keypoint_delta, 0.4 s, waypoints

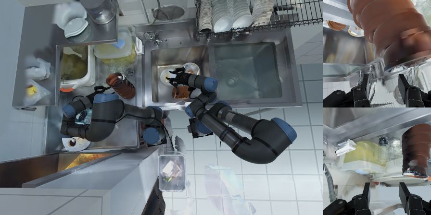R -50 991 370, -78 50 39, -45 -1 -89, 43. L -461 1024 288, 59 58 56, -60 -15 79, 43. Camera 1660, -10 98 15, 99 10 0

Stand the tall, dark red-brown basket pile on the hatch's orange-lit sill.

R500500500500500500500500500 L537529550502500496496499504
